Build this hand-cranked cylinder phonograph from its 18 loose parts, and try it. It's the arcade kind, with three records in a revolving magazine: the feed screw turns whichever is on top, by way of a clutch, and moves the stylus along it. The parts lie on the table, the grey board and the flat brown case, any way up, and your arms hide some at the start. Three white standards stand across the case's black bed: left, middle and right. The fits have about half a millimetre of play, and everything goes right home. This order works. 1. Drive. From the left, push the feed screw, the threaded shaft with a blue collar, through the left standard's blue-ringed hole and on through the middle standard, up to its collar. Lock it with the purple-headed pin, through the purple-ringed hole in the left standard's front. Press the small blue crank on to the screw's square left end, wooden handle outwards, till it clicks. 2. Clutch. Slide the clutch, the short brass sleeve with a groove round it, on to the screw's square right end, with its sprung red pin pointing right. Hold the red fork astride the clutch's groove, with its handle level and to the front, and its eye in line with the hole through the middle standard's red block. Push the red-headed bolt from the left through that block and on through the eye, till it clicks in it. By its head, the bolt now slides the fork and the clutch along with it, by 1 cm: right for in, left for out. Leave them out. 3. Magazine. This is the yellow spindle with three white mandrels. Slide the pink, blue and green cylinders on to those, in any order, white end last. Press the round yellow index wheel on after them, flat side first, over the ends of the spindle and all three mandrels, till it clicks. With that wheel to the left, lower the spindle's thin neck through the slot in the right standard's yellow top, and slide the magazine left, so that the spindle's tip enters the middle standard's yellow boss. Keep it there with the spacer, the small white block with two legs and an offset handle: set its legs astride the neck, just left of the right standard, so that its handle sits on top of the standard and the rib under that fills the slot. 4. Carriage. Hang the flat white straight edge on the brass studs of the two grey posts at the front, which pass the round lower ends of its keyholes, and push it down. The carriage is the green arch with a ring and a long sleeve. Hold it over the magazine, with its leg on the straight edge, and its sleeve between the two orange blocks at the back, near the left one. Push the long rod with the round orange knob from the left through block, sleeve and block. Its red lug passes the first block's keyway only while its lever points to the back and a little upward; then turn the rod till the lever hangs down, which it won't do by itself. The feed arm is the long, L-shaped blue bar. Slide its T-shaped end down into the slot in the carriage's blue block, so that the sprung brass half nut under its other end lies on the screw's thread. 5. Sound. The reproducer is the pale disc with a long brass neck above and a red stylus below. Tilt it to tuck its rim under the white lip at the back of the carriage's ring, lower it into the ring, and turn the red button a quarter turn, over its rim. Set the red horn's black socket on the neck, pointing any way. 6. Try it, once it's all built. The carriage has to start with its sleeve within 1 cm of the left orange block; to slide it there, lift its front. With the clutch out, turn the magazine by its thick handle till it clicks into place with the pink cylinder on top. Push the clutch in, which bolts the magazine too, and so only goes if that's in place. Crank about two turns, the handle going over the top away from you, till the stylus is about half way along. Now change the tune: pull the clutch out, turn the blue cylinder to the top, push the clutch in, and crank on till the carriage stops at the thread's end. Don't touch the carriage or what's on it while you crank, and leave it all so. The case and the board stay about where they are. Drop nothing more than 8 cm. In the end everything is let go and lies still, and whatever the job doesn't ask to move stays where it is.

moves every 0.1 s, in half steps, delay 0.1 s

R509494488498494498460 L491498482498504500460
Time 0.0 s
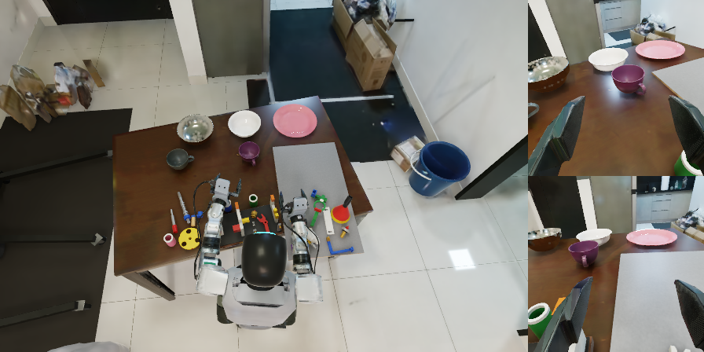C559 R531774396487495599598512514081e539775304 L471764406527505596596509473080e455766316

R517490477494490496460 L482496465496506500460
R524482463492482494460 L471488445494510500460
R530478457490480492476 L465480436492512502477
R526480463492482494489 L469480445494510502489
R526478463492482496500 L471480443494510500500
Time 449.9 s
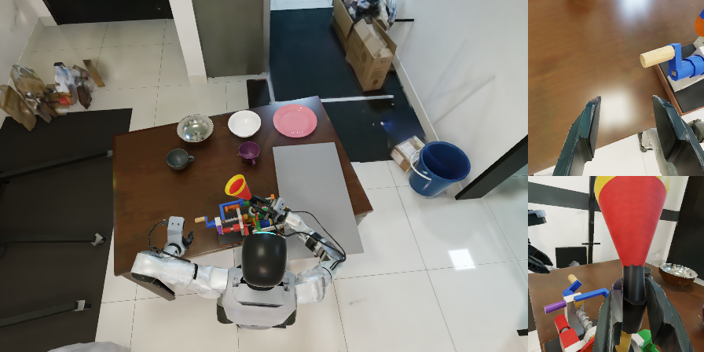C559 R491751375412476541544495590021e561757322 L431771352510561578599500488049e428702303

R498522496
R498522494
R496526494
R496532494
R496536496
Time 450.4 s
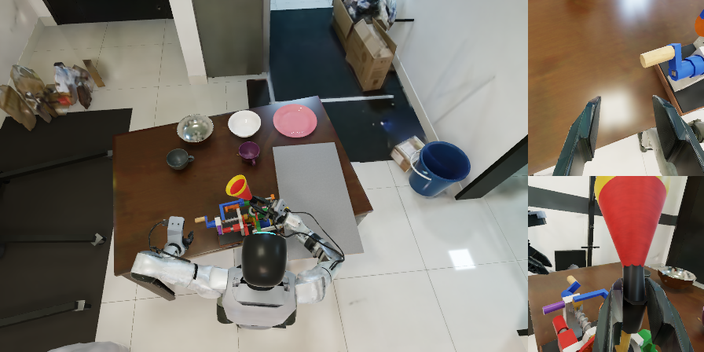C559 R491751375413472541544494590021e560759322 L431771352510561578599500488049e428702303

R496540496494500494490
R496544496492500492490
R496548496490500490490
R496552496487498487490
R494554494487498487490
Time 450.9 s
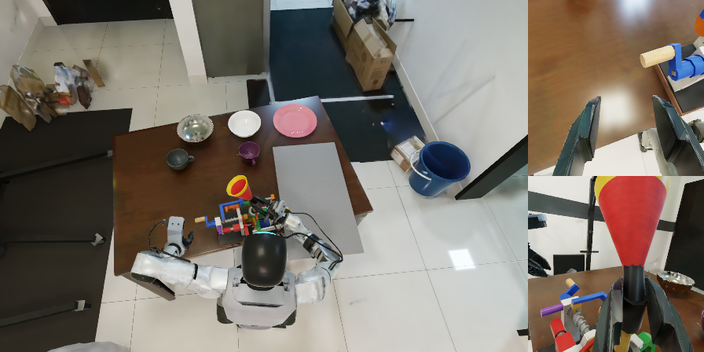C559 R492751374414468540545493589021e559760321 L431771352510561578599500488049e428702303

R494554494487498487490
R494552494487498487490
R500500500500500500490
hold
R500506500
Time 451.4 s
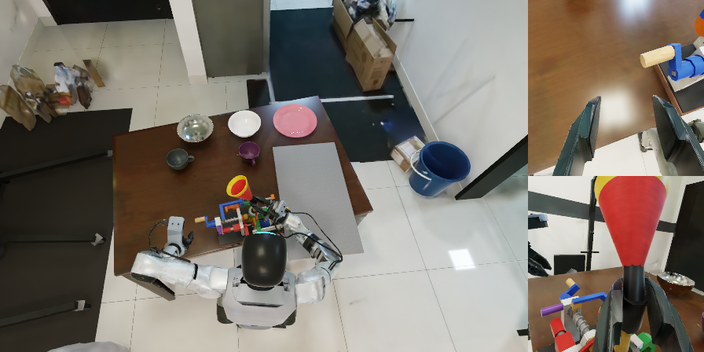C559 R492751375414468540544492589021e559760322 L431771352510561578599500488049e428702303

R500508498
R498508498
R498508496
R498504496 L506502500500508494480
R498500496 L514502501502516490480
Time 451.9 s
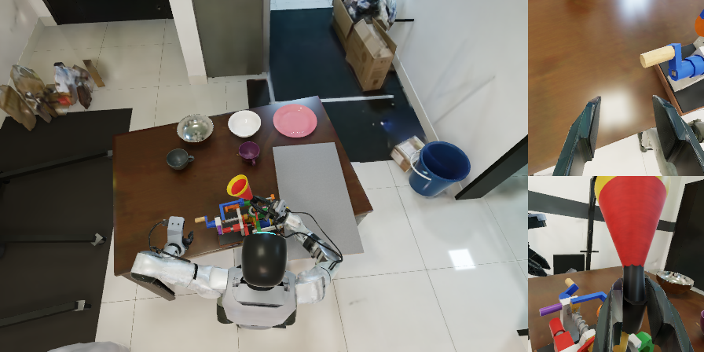C559 R492751375414469540545493589021e559760321 L432771352511561578599499487045e428702302

R496500494496498496490 L520502501503528484490
R494502494494498492490 L526502501505534480500
R492502492492498490490 L534500502513542475500
R490502490492498490490 L542500502517548473500
R492502492494498494490 L548500504529550475500
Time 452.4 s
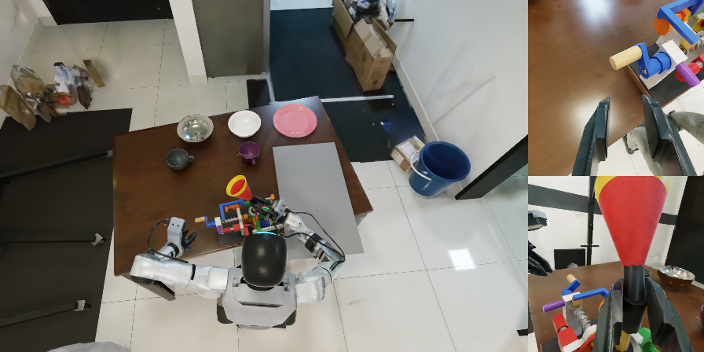C559 R492752374413474541544494589021e561758321 L438772352539553575592485463030e425708302

R494502494 L552498504535550476500
R496500498 L560496503547544482500
L562494505555538487500
L568494505564526497500
L568492505568514505500
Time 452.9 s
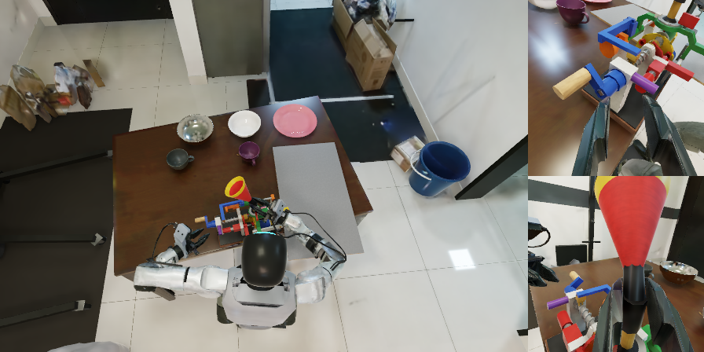C559 R491752374412477542544494590021e562758321 L450774352567525569574484434030e421724301

L568494503567498515500
L570494503563488523500
L568494501552476534500
L564496503544468538500
L558490505536468536500
